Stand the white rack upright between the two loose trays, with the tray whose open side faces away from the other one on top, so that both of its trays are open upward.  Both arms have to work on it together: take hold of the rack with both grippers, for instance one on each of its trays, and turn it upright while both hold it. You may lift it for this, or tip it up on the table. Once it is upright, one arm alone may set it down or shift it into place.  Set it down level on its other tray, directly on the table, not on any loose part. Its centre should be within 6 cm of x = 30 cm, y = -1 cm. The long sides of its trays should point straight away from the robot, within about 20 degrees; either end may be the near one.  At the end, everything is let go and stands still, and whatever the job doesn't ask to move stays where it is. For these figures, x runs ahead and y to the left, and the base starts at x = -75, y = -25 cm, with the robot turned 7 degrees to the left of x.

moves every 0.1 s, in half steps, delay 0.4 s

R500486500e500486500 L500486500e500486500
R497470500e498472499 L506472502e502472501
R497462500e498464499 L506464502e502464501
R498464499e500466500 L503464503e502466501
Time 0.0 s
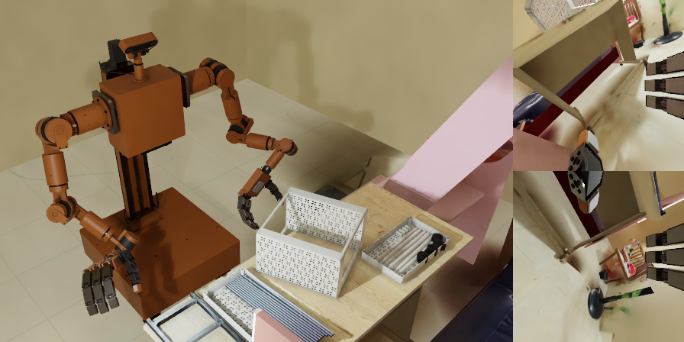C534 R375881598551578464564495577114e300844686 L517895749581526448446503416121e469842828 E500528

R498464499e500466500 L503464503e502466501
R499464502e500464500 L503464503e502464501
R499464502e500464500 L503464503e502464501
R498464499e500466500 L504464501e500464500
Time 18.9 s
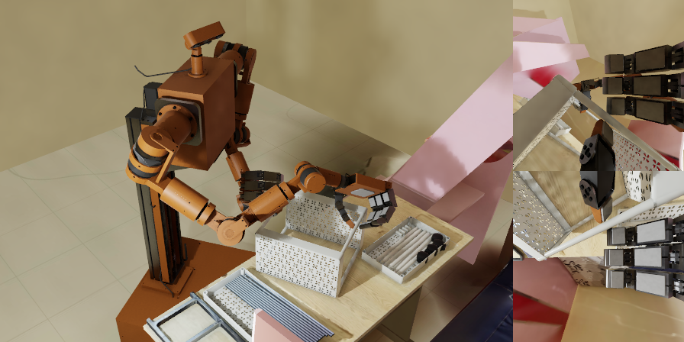C534 R585799599476566429411514543021e478772565 L520795629598508482508400497018e466790737 E477552

hold
hold
hold
hold
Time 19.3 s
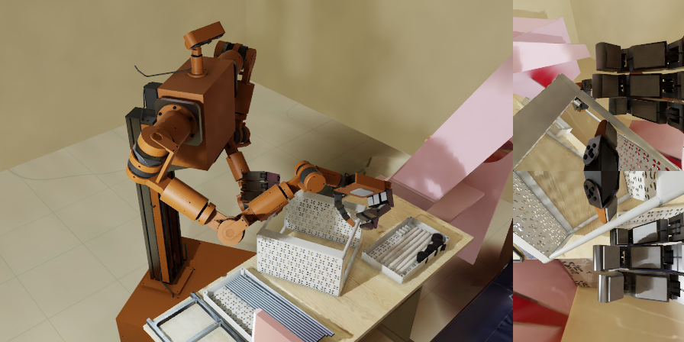C534 R585799600475567430411513543000e478773566 L521795630598509482508400497000e466790736 E477552

hold
R499492493503500497500 L498492494503500497500
R497486487507500496500 L493486488507500496500
R498472476513500494500 L496474483513502494500
R500462469518502490500e479514484 L501462476518504490500e488512539
R511450457522508486500e480512486 L515450474522506486500e512518545
R520442449527510485500 L528444474527508485500
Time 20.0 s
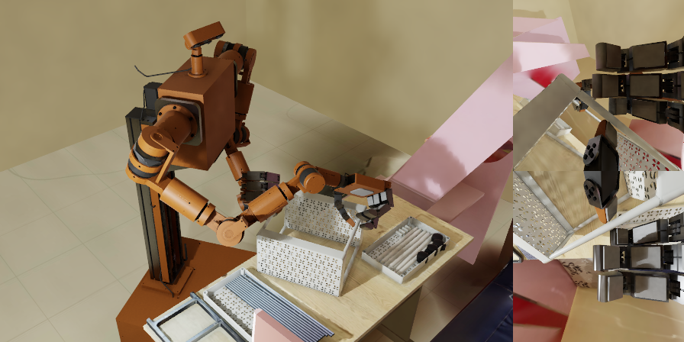C534 R584798600476568431411513543000e477773565 L521795629598508482508400495000e465790738 E477552

R526438441528512484500 L539438475530512480500
R529436439530514483500 L545436475532514479500
R530444433530518480500 L550444476532516476500
R529454431530520477500e475516492 L555452475532518473500e648488511
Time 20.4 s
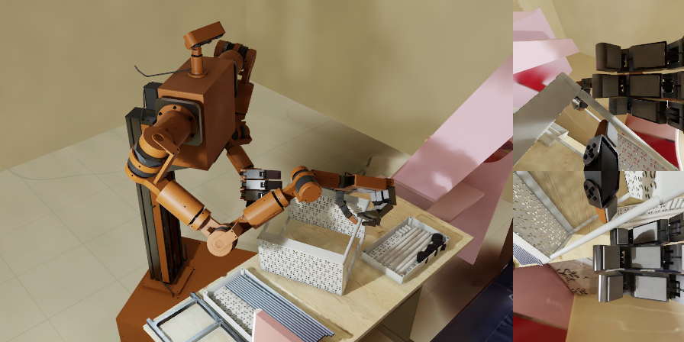C534 R586788591480582446414512550000e473775559 L524785623598504478499403477000e468793745 E477552

R524466433531520474500 L552462477531520471500e656472505
R518474435531522474500 L549468480530522470500
R508486438529522473500 L541480481530520470500
R501490442528520471500 L534484482530520470500
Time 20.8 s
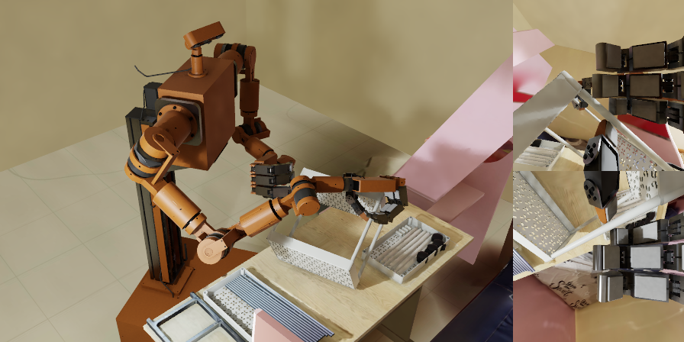C534 R593776579488595470423510563000e469777555 L534774617594497466480413455000e488792748 E477552

R490500448525518474500 L521494485527518470500
R484506453523516475500 L512500487525518471500
R478512461522514474500 L501510486524516472500
R475518464521512475500 L497514487522512474500
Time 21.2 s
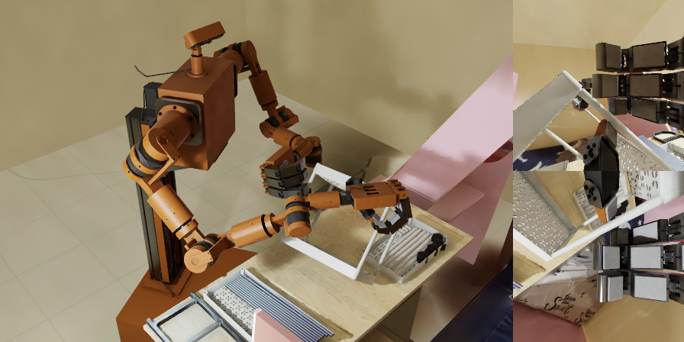C534 R595771568503600492434509575000e461782555 L542770613587488452459429443000e512785746 E477552

R472526466518510477500 L487520485519510476500
R470528468514508480500 L483524486516508479500
R471526472511506483500 L483524486513506481500
R475524477511506485500e465508498 L480524486511504483500
